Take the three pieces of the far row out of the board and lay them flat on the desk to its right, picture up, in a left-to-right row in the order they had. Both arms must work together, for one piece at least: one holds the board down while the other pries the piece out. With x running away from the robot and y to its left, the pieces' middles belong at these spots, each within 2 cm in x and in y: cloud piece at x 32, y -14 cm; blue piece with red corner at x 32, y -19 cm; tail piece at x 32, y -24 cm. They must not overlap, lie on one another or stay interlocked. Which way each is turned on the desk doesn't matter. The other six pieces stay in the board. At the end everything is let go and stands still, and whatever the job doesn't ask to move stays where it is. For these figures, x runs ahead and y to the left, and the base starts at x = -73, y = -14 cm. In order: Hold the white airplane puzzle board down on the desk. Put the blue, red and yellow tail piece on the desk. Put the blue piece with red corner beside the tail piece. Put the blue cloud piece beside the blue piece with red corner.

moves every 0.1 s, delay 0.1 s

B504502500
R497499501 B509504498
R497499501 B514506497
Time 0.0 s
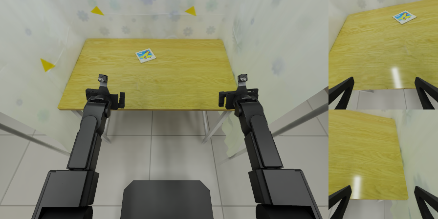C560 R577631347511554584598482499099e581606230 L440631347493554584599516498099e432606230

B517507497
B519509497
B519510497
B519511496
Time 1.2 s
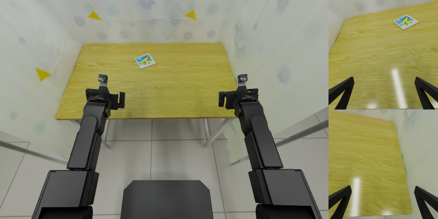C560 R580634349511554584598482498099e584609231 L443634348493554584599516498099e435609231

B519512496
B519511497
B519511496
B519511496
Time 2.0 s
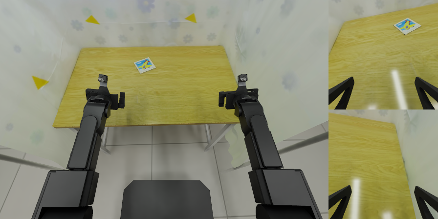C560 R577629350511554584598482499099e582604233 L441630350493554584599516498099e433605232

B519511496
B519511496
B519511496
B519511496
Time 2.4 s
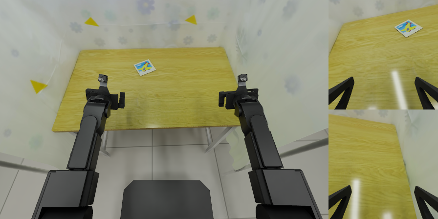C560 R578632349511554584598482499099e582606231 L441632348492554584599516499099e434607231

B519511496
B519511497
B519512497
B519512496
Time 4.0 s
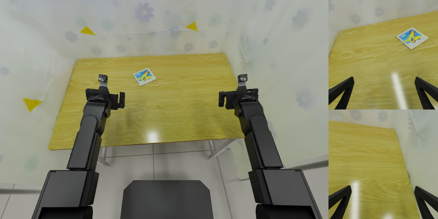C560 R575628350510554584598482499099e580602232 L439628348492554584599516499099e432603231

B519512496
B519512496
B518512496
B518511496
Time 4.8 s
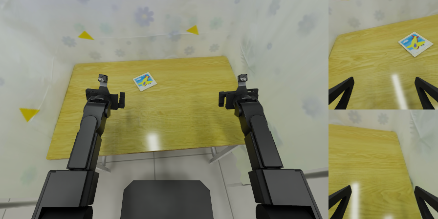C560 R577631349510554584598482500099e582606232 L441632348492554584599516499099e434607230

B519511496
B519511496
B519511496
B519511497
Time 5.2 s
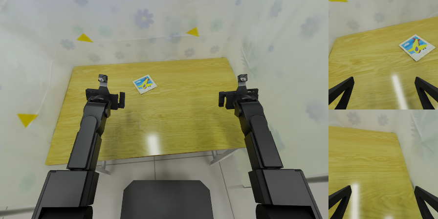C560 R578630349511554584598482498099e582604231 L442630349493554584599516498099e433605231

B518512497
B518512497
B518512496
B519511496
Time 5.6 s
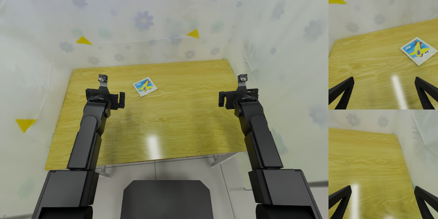C560 R579628348510554584598482499099e584602231 L443628347492554584599516499099e436603230

B519511496
B519511496
B519511496
B519511497
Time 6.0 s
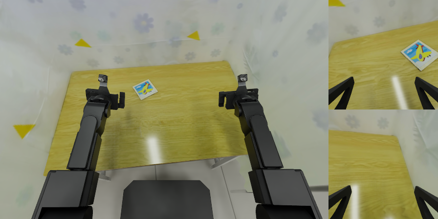C560 R579631352511554584598482498099e582606234 L442632352493554584599516498099e434607235

B519511496
B518511496
B518511496
B518511496
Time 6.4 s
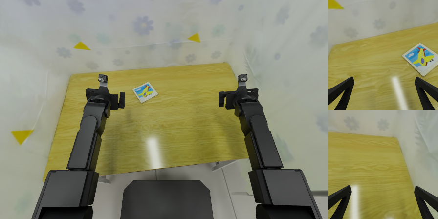C560 R578631351510554584598482500099e583606234 L441631349492554584599516500099e435607232

B518511497
B519512497
B519512496
B519512496
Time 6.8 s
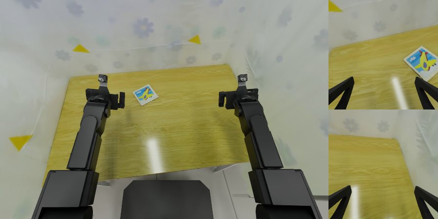C559 R574629348511554584598482499099e578604230 L437629347493554584599516499099e430605230

B519511496
B519511496
B518511497
B518511496
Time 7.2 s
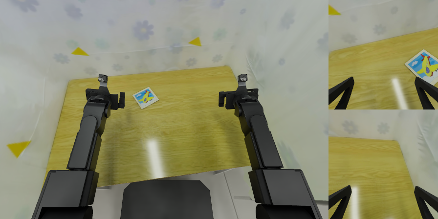C560 R575635352511554584598482499099e579609235 L438635352493554584599516498099e430610234

B518511496
B518511496
B519511496
B519511497
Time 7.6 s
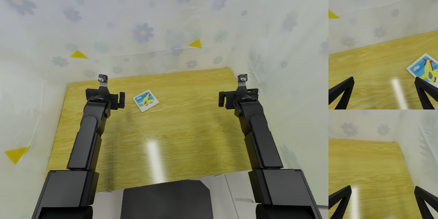C560 R578633349511554584598482499099e582607232 L441633349493554584599516498099e433608232

B519512497
B519512496
B518512496
B518511496
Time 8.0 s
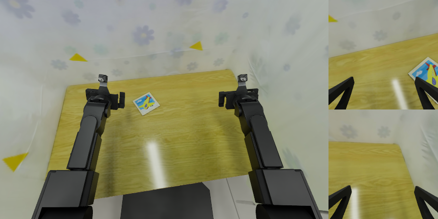C559 R577629352512554584598482497099e579603234 L440629354494554584599516497099e431604236

B518511496
B518511496
B519511497
B519511497
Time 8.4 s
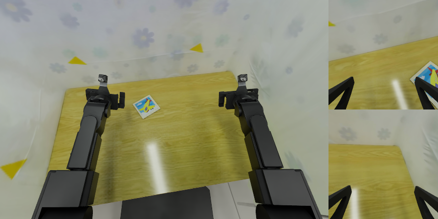C560 R579631350511554584598482499099e583606232 L442632349492554584599516499099e435607231

B519511496
B519511496
B518512496
B518512496
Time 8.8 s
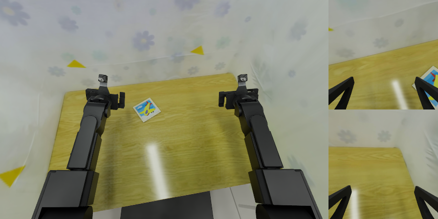C560 R577631349511554584598482499099e582605232 L441631349492554584599516499099e433606231

B518512496
B518511496
B518511497
B518511496
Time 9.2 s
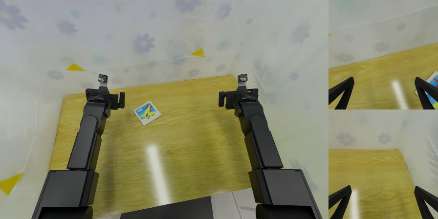C560 R575632350511554584598482499099e580607232 L439633349492554584599516499099e431608232

B519511496
B519511497
B519511497
B519511496
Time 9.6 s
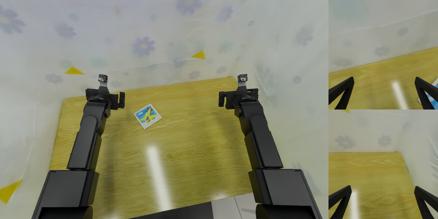C560 R579631348511554584598482498099e583606231 L443631348493554584599516498099e434606231

B518511496
B518512496
B518512496
B518512496
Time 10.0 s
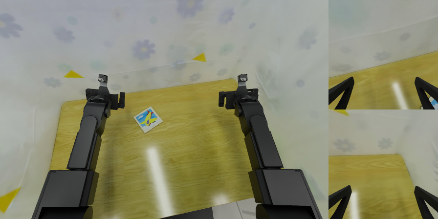C560 R576631348511554584598482499099e581606230 L440631348493554584599516498099e432606230

B518511497
B518511496
B518511496
B518511496
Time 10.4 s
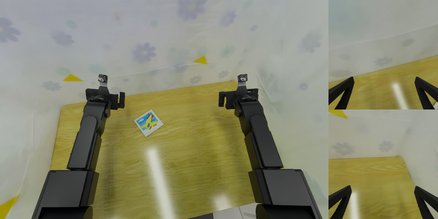C560 R576632352510554584598482500099e582606235 L440632350492554584599516500099e433607233

B519511497
B514509498
B509508499
B505506499
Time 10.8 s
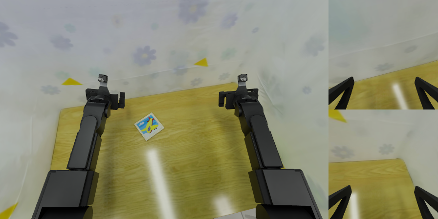C560 R578637346510554584598482499099e583611228 L442637345492554584599516499099e435612227

B502505499
hold
hold
hold
R485502498497495501460 L504502494497501495460
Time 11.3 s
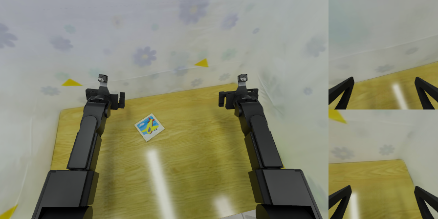C560 R578637345510554584598482499099e583611228 L442637344492554584599516499099e435612226

R470504497494489502460 L507504488494503491460
R446503497494487504460 L510504480494503490460
R431501497495487503460 L511506473494502490460
R418500498495486504460 L514509470493502490460
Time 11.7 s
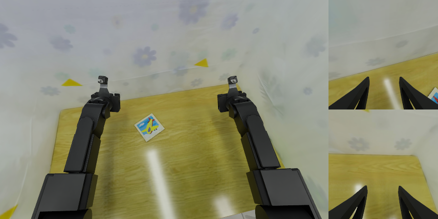C560 R566641343499562578598485513040e582612229 L446639339503561579600503494040e435612224

R414501498495486505468 L515508471493503489468
R419501499495486505488 L518508473494503489488
R423506498494486504500 L517511473494502490500
R424513496493487503500 L519515474493502488500
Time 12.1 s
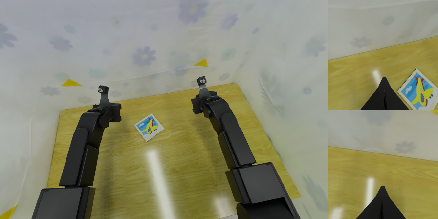C560 R534643340480568571594493533000e571613233 L452644328516568572599487491000e435613216

R423518493492487503500 L519517476493503488500
R423522491492486503500 L517521480493503489500
R425525491492486503500e477494529 L516528482492502489500
R442530492491487502500e488492531 L512531487490502489500
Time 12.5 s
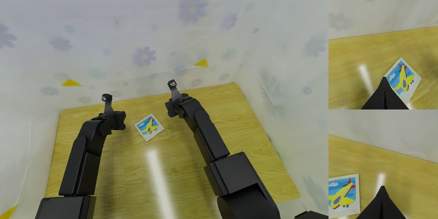C560 R501650337463573557586503552000e560613242 L461650320533569564594468487000e437613212

R458533492491486501500 L509530492489502489500
R478532493494492500500 L504528500494501494500
R488530493497498500500 L502526507
R490524492 L504523506
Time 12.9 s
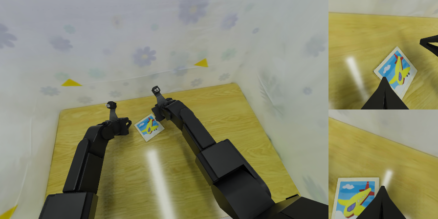C560 R492660335456576548579508561000e558610249 L464659318541571558590458488000e437613213

R491520493e500497509 L505521503
R492513496e502497510 L505514502
R496508498 L505509502
R503504502 L504504503
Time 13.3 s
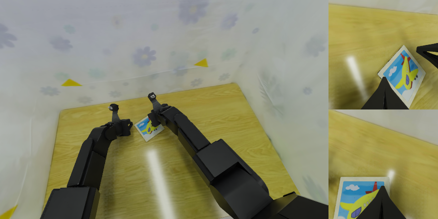C560 R487666332455576546578509561000e557610251 L464666319540571557590458489000e437613216

R503503502 L504502502
R502502502 L504501503
R503502502 L504501502
R503502503 L504501502
R502502503 L504501502
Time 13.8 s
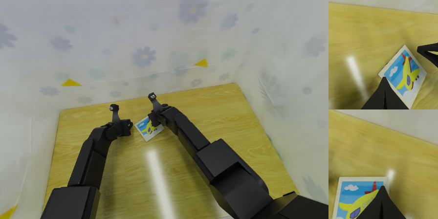C560 R487666332455576546579509561000e557610251 L464666319540572557590458489000e437613216

R502502502 L503501502
R502501501 L502501501
R502501500
R502501500
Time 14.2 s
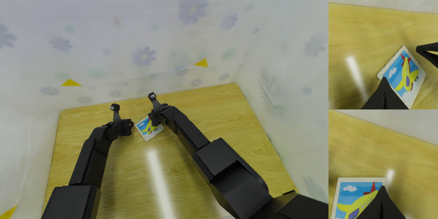C560 R487666333455576546578509561000e557610252 L465666319541571557590458489000e438613217

hold
hold
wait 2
R497501503 L501501504
R494502506 L502503509
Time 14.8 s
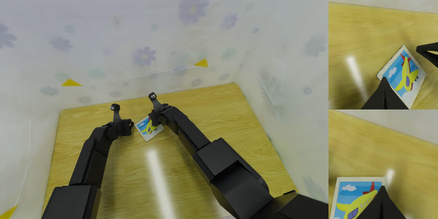C560 R488666333455577546579509561000e557609252 L465666319541571557590458489000e438613217

R494505504 L503506508
R493507499 L503510504
R492508494e500498506 L503513499
R491508494e500498507 L502513499
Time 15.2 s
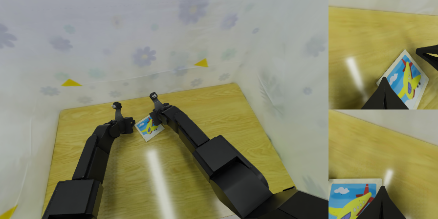C560 R488669334456577547580509560000e557609254 L466668322541571557590458488000e438613220

R492505496501497499500 L501509501
R500508498 L500507500
R499508497 L499506499
R499507497 L500506499
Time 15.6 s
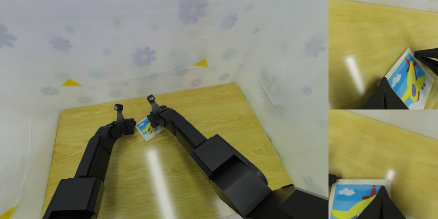C560 R486671333455576546578509561000e556608256 L467672322541571557590458489000e438613222

R498505497 L499506498
R497504498 L499506497
R497503498e502498506 L499507495
R497503497e503498506 L499510493
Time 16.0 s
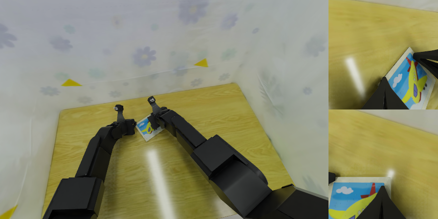C560 R486673332455576547579509561000e556608256 L467672323541570558590457488000e438613222

R500505497 L499512491
R503505498 L499513489
R502505498 L498512489497500501500
R502505497 L498511490497500501500
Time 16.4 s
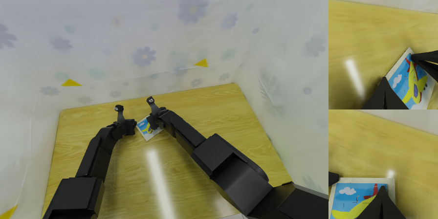C560 R485673332455576547578509562000e557607257 L467672323541569560590457487000e438613222

R502505497 L499510491497500501500
R502504497 L499510490497500501500
R502504497 L499510490497500500500
R502504498 L498510491497500500500
R502504498 L498510491497500500500
R502504498 L498510490496500501500
R499503494 L498510490496500501500
R497503491 L499510491497500500500
R493502489 L498510491
R490502487 L499510490497500500500
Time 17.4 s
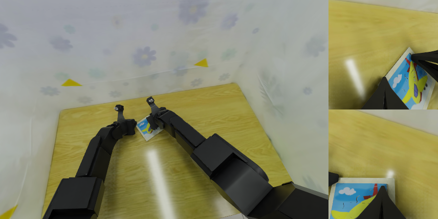C560 R485673332456576548579508561000e557607257 L467672323541569559590458487000e438613222

R488500488 L498510490497500500500
R487498490 L498510490497500500500
R491493496e501498504 L498510490497499500500
R492486502e504497508 L498510490497499501500
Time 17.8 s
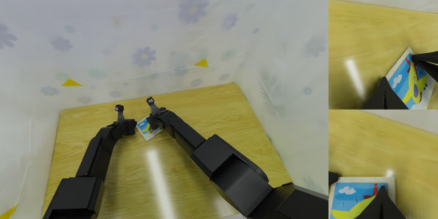C560 R485673331457577547580508559000e557607257 L467672323541569559590458487000e438613222

R493488503500497501500 L498510490497500500500
R497491505 L498510490497500500500
R497493504501499501500 L498510490497500500500
R497495503 L498511490497500500500
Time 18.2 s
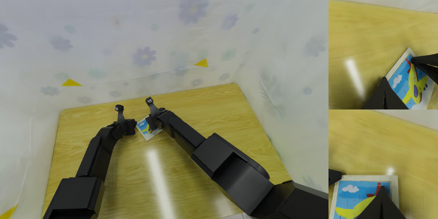C560 R485673330457578545579508561000e558607258 L467672323541569559590458487000e438613222

R497494503 L498511490497500501500
R496494503 L497511490496499501500
R496494503 L498511490496500500500
R496494503 L498510490497500500500
R496494503 L498510490497500500500
R496494503 L497510490497500500500
R496494503 L497510490497500500500
R497495503 L497511490497499501500
R498496502 L497511490497499501500
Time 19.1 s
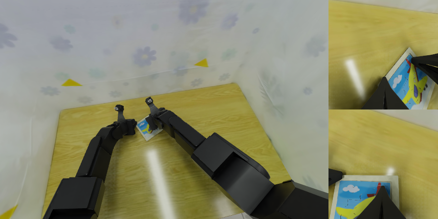C560 R485672330457578545578508561000e558607258 L467672323541569560590458487000e438613222

R498496502 L498510490497500500500
R498497501 L498510490497500500500
R498498501 L498510490497500500500
L498510490497500500500
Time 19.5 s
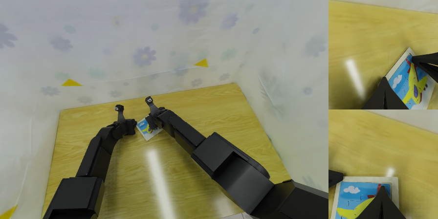C560 R484672331456578545578508562000e558607259 L467672323541569560590458487000e438613222

L497510490497500501500
R499499500500501500522 L497511490496499501500
R499499500500501500522 L498510490497500500500
R499499500500500500516 L498510490497500500500
L498510490497500500500
